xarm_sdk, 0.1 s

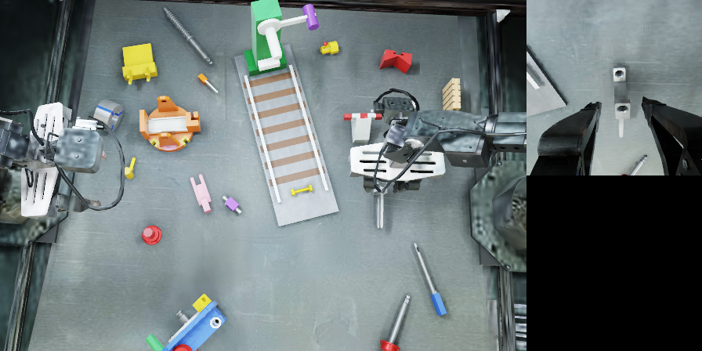R 31 -202 50, -12 0 -99, 2 -100 0, 38. L -15 259 211, -1 -47 -88, 100 1 -1, 65. Camera -184 7 948, 25 1 -97, 5 -100 1
right.set_servo_cartesian([30.9, -201.6, 50.1, -179.8, 6.7, 0.9])
right.set_gripper_position(500)
left.set_servo_cartesian([-14.7, 258.6, 211.1, -179.1, 28.1, 90.9])
left.set_gripper_position(850)

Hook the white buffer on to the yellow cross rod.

right.set_servo_cartesian([30.1, -201.5, 51.1, -179.7, 6.7, 1.3])
right.set_gripper_position(430)
left.set_servo_cartesian([-14.9, 254.0, 217.1, -179.2, 28.7, 90.6])
